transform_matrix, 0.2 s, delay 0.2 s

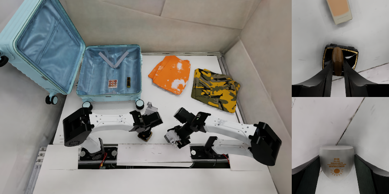R 61 -129 26, -28 50 -82, 86 50 1, 61. L 117 46 42, 38 -17 -91, -40 -92 0, 20. Camera -195 40 927, 52 0 -85, -1 -100 -1
right matrix: -0.417 0.863 -0.284 0.061 0.707 0.505 0.495 -0.129 0.571 0.006 -0.821 0.026; gripper: 0.061
left matrix: 0.832 -0.403 0.381 0.117 -0.367 -0.915 -0.166 0.046 0.416 -0.001 -0.909 0.042; gripper: 0.020

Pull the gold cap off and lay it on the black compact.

right matrix: -0.418 0.859 -0.296 0.059 0.709 0.512 0.485 -0.130 0.568 -0.007 -0.823 0.025; gripper: 0.080
left matrix: 0.833 -0.411 0.371 0.113 -0.382 -0.912 -0.151 0.051 0.401 -0.016 -0.916 0.035; gripper: 0.039
